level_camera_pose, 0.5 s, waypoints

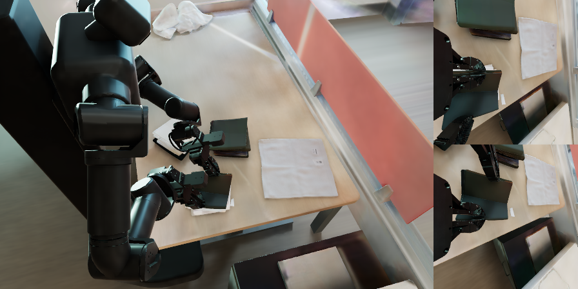R -56 1049 485, 48 88 1, -7 5 -100, 9. L 0 1047 621, 46 87 -17, -16 -10 -98, 10. Camera 1122, 0 81 59, 100 0 0
R486762371548588501493505400009 L500762405546587483484490402010

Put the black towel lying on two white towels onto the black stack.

R494745396548587507499508400000 L508746431547587487488492401000
